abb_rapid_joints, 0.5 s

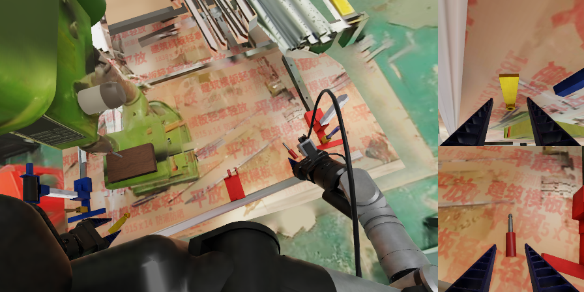R joints 35 -55 -4 -89 58 -27 8, 213 -482 23, 66 19 -72, 28 -96 0, 46. L joints 25 22 2 -127 45 78 -29, 187 204 27, 19 -35 -92, 89 46 1, 53. Camera 74 -247 843, 31 1 -95, -31 -94 -11
T_ROB_R: MoveAbsJ [34.7,-55.4,-3.7,-89.1,58.5,-26.8,8.2], vmax, fine, tool0;
T_ROB_R: g_MoveTo 46.0;
T_ROB_L: MoveAbsJ [25.0,21.7,2.1,-126.9,45.2,78.4,-29.3], vmax, fine, tool0;
T_ROB_L: g_MoveTo 53.4;

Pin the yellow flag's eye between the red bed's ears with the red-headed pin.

T_ROB_R: MoveAbsJ [32.3,-55.2,-1.8,-87.5,59.1,-26.1,8.6], vmax, fine, tool0;
T_ROB_R: g_MoveTo 45.5;
T_ROB_L: MoveAbsJ [24.2,22.4,0.2,-124.6,44.6,76.1,-29.7], vmax, fine, tool0;
T_ROB_L: g_MoveTo 52.4;
